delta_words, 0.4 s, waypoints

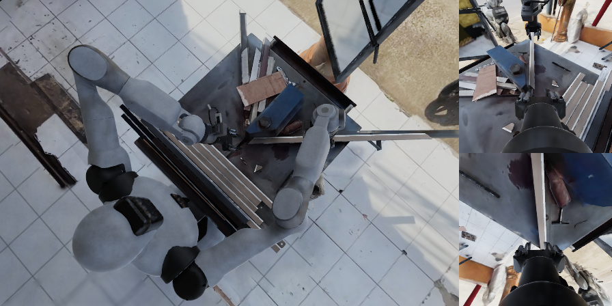R 445 1135 282, 39 92 -3, 7 0 100, 45. L 53 1104 262, 63 78 1, 2 0 -100, 42. Camera 1219, 0 98 20, 100 0 0

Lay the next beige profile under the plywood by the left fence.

R left 1 up 3 near 7 tipaway 0 close 1 L right 0
